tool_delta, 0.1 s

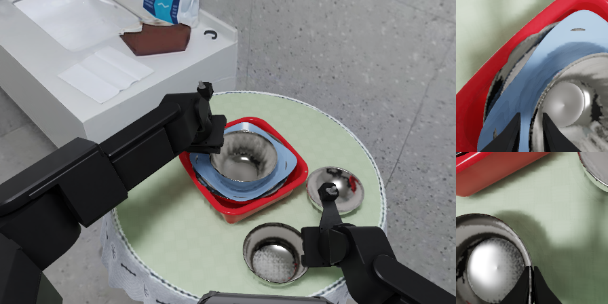R 160 716 420, -29 83 48, 96 23 17, 4. L -23 675 629, 29 91 28, 95 -24 -20, 21. Camera 769, 1 74 68, 100 -1 0

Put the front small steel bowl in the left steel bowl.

R495500505500498501496 L501497482500500500501
